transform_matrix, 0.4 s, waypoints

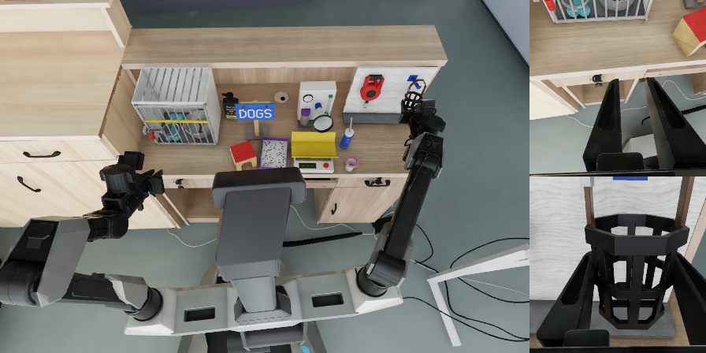R 575 -611 155, 99 -10 -1, -10 -99 2, 52. L 315 266 265, 82 -18 -55, -19 -98 4, 19. Camera -109 -16 997, 46 -3 -89, -10 -100 -2
right matrix: 0.015 -0.099 0.995 0.575 0.016 -0.995 -0.100 -0.611 1.000 0.017 -0.013 0.155; gripper: 0.052
left matrix: 0.544 -0.189 0.818 0.315 -0.068 -0.981 -0.181 0.266 0.836 0.043 -0.547 0.265; gripper: 0.019

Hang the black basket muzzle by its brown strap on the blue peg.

right matrix: 0.017 -0.099 0.995 0.590 0.018 -0.995 -0.099 -0.612 1.000 0.020 -0.015 0.142; gripper: 0.011
left matrix: 0.544 -0.189 0.817 0.315 -0.068 -0.981 -0.182 0.266 0.836 0.043 -0.547 0.265; gripper: 0.020
